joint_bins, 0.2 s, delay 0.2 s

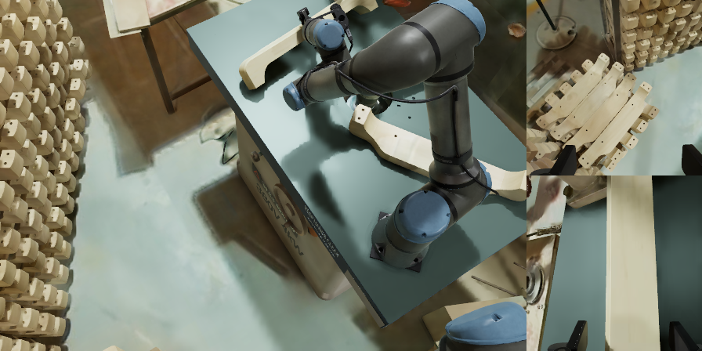R joints -125 -122 -114 8 71 88, 429 -873 75, 29 -64 -71, -64 42 -64, 71. L joints -46 -53 -109 -84 72 41, 373 357 435, 51 3 -86, 0 -100 -3, 87. Camera 241 174 1240, 13 -40 -91, -95 -31 0

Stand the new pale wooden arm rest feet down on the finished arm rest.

128 128 128 128 128 128 207 128 128 128 128 128 128 254
